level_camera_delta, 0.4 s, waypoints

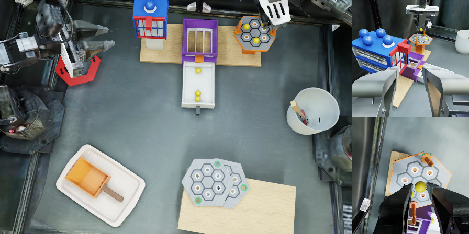R 258 766 517, 16 99 4, 21 1 -98, 17. L -151 646 393, 87 27 40, 42 0 -91, 29. Camera 916, 1 96 30, 100 -1 0

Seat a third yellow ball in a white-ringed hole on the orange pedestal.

R512507510500504500493 L500500500500500500501
